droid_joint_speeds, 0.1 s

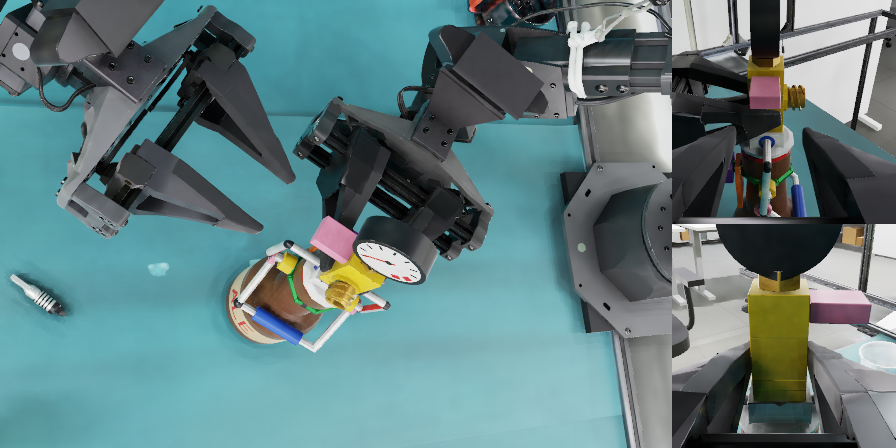R joints -24 18 28 -77 -84 43, -42 -15 212, -82 57 10, 57 82 0, 26. L joints 28 -4 42 75 -69 -49, 3 54 244, -60 -80 -4, -80 60 1, 35. Camera -114 199 696, 19 -38 -90, -9 -92 37

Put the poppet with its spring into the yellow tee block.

[0.00, -0.01, 0.00, 0.00, 0.01, 0.01, 1.00, 0.04, -0.16, 0.21, -0.72, 0.41, 0.90, 0.46]
